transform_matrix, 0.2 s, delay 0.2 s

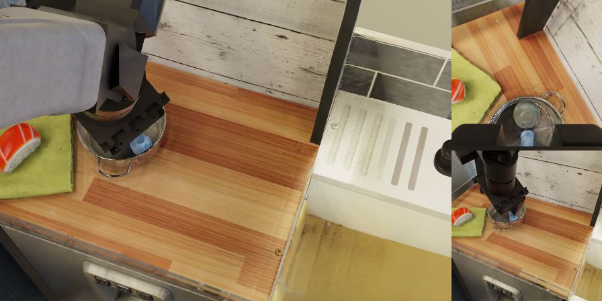R 319 38 23, 37 34 -86, 85 -51 17, 13. Camera 15 -171 596, 48 16 -86, 32 -95 0
matrix: 0.381 0.845 0.375 0.319 0.790 -0.509 0.344 0.038 0.481 0.165 -0.861 0.023; gripper: 0.013

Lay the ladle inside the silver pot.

matrix: 0.380 0.843 0.381 0.320 0.791 -0.510 0.339 0.038 0.480 0.172 -0.860 0.023; gripper: 0.035
